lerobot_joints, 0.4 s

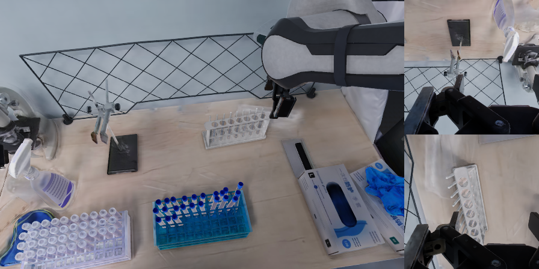R joints 31 0 -19 -125 2 130 -72, 539 -188 226, 7 4 -100, -99 12 -7, 88. L joints 4 -63 6 -158 2 126 7, 351 357 402, 50 0 -86, 0 100 0, 88. Camera 135 48 735, 54 -7 -84, -13 -99 0
{"right_j1.pos": 30.5, "right_j2.pos": 0.3, "right_j3.pos": -18.7, "right_j4.pos": -125.2, "right_j5.pos": 2.1, "right_j6.pos": 129.9, "right_j7.pos": -72.5, "right_grip.pos": 100, "left_j1.pos": 3.7, "left_j2.pos": -63.4, "left_j3.pos": 5.9, "left_j4.pos": -158.4, "left_j5.pos": 1.5, "left_j6.pos": 125.8, "left_j7.pos": 7.0, "left_grip.pos": 100}

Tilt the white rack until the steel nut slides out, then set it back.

{"right_j1.pos": 30.7, "right_j2.pos": 13.7, "right_j3.pos": -17.1, "right_j4.pos": -114.0, "right_j5.pos": 6.0, "right_j6.pos": 127.6, "right_j7.pos": -82.3, "right_grip.pos": 100, "left_j1.pos": 3.7, "left_j2.pos": -63.4, "left_j3.pos": 5.9, "left_j4.pos": -158.4, "left_j5.pos": 1.5, "left_j6.pos": 125.8, "left_j7.pos": 7.0, "left_grip.pos": 100}
